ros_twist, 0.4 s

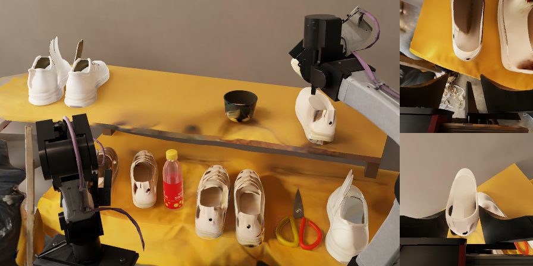R 383 -139 463, 99 -11 -11, -15 -78 -61, 66. L 199 416 39, 68 21 -70, 30 -96 0, 86. Camera -592 -130 827, 82 23 -52, 27 -96 0

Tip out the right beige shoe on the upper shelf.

right_twist: {linear: {x: 0.022, y: -0.129, z: -0.031}, angular: {x: -0.32, y: -0.10, z: 0.06}}
right_gripper: {position: 0.026}
left_twist: {linear: {x: 0.000, y: 0.002, z: 0.000}, angular: {x: 0.00, y: 0.00, z: 0.00}}
left_gripper: {position: 0.087}
